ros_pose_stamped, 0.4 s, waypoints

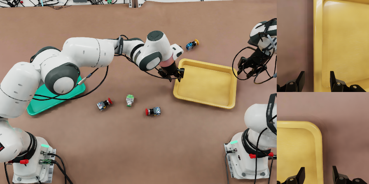R 361 -563 98, -19 28 -94, -25 -94 -23, 52. L 356 -205 65, -11 -34 -93, -23 -90 36, 47. Camera -242 -20 1168, 43 1 -90, -2 -100 -2
right_pose: {position: {x: 0.3615, y: -0.5634, z: 0.0978}, orientation: {x: -0.979, y: 0.111, z: 0.110, w: 0.132}}
right_gripper: {position: 0.0516}
left_pose: {position: {x: 0.3560, y: -0.2047, z: 0.0645}, orientation: {x: 0.975, y: -0.125, z: -0.031, w: 0.180}}
left_gripper: {position: 0.0467}

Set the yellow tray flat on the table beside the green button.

right_pose: {position: {x: 0.3524, y: -0.5384, z: 0.0347}, orientation: {x: -0.979, y: 0.106, z: 0.111, w: 0.137}}
right_gripper: {position: 0.0510}
left_pose: {position: {x: 0.3551, y: -0.2222, z: 0.0277}, orientation: {x: 0.975, y: -0.124, z: -0.027, w: 0.181}}
left_gripper: {position: 0.0463}
